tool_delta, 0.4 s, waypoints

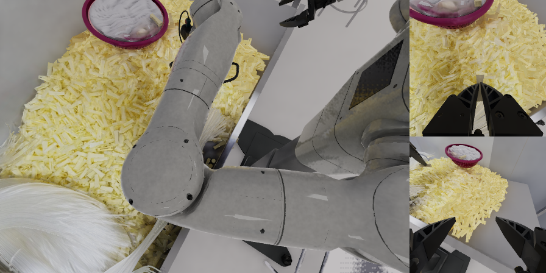R 290 567 640, -81 58 8, 8 -2 100, 89. L -52 557 400, -29 92 28, 86 13 49, 12. Camera 768, 0 96 29, 100 0 0

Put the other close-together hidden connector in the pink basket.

L650443505516523483488
